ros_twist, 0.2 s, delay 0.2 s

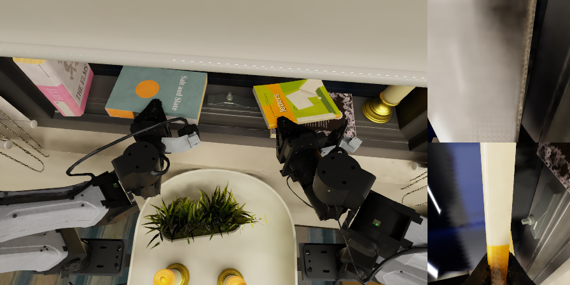R 245 -132 223, 92 33 -20, -22 0 -98, 12. L 300 130 186, 100 1 -9, -9 -3 -99, 27. Camera -22 -2 708, 42 1 -91, 2 -100 0

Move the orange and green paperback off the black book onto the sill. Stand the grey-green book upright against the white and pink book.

right_twist: {linear: {x: 0.032, y: 0.301, z: -0.018}, angular: {x: -0.15, y: -0.12, z: -0.09}}
right_gripper: {position: 0.000}
left_twist: {linear: {x: -0.005, y: 0.088, z: 0.124}, angular: {x: -1.43, y: -0.10, z: 0.02}}
left_gripper: {position: 0.011}
